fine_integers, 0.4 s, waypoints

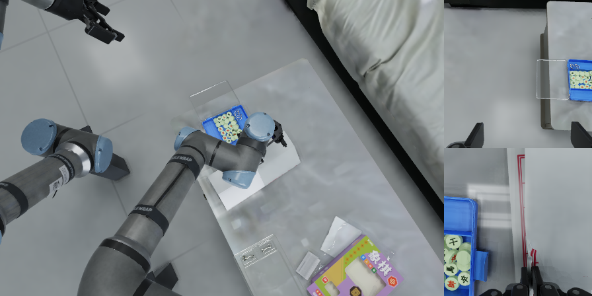R 576 -23 63, 0 0 -100, 5 -100 0, 9. L 370 371 423, 48 1 -88, 3 -100 1, 88. Camera 393 -162 984, 11 21 -97, 88 -47 0
57592,-2252,6318,-31382,-863,-60,868,37013,37142,42277,-30412,-452,-7781,8758

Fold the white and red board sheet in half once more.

57563,-1409,4526,-31369,-858,-65,13,37013,37142,42275,-30412,-452,-7780,8760
